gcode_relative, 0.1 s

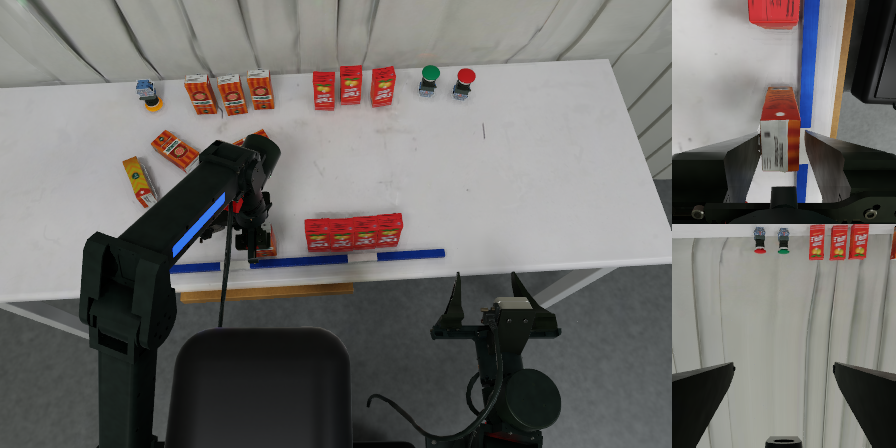R 253 -269 261, 100 -1 -8, 1 100 0, 79. L 402 93 91, -3 0 -100, -100 -5 3, 37. Camera 61 -48 927, 39 -1 -92, -2 -100 0

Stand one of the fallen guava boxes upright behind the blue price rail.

T1 G91 G1 X0.0 Y0.0 Z0.0 A0.0 B0.0 C0.0 S79.6
T2 G91 G1 X0.1 Y0.1 Z1.3 A0.0 B0.0 C0.0 S37.9
